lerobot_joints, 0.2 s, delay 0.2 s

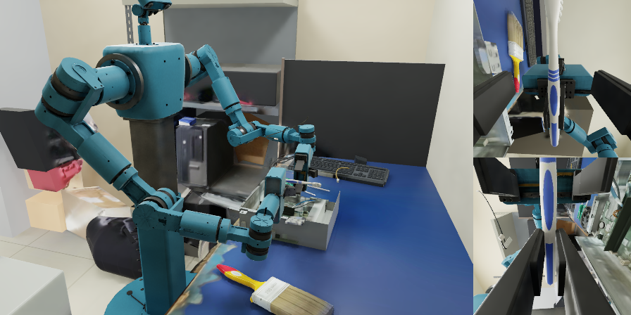R joints 138 -93 77 36 -83 84 -6, 517 -81 195, -7 100 -4, 0 -4 -100, 9. L joints -122 -100 117 -62 -91 58 -7, 566 -57 195, 6 -100 -4, 0 -4 100, 72. Camera 753 -1146 671, -32 88 -34, 94 34 0
{"right_j1.pos": 137.8, "right_j2.pos": -92.7, "right_j3.pos": 76.7, "right_j4.pos": 35.8, "right_j5.pos": -83.4, "right_j6.pos": 83.7, "right_j7.pos": -6.2, "right_grip.pos": 12, "left_j1.pos": -122.1, "left_j2.pos": -99.8, "left_j3.pos": 117.4, "left_j4.pos": -61.8, "left_j5.pos": -91.1, "left_j6.pos": 58.3, "left_j7.pos": -6.5, "left_grip.pos": 100}

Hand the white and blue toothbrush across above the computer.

{"right_j1.pos": 137.8, "right_j2.pos": -93.8, "right_j3.pos": 76.8, "right_j4.pos": 32.9, "right_j5.pos": -80.5, "right_j6.pos": 82.7, "right_j7.pos": -9.6, "right_grip.pos": 0, "left_j1.pos": -122.1, "left_j2.pos": -99.8, "left_j3.pos": 117.4, "left_j4.pos": -61.8, "left_j5.pos": -91.1, "left_j6.pos": 58.3, "left_j7.pos": -6.5, "left_grip.pos": 100}
